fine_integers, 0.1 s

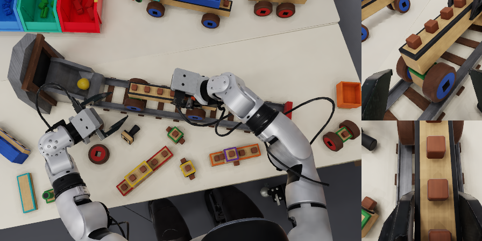R 379 33 74, 23 68 -70, 94 -33 -1, 31. L 369 179 100, 48 -83 -28, -87 -41 -27, 63. Camera 138 62 822, 23 -4 -97, -17 -98 0
37894,3304,7360,-20694,-14672,-8678,3144,36887,17856,10010,17321,-13633,15366,6320

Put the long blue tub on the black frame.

37333,2255,4922,-21347,-14470,-7796,0,36896,17853,10021,17329,-13621,15373,6360
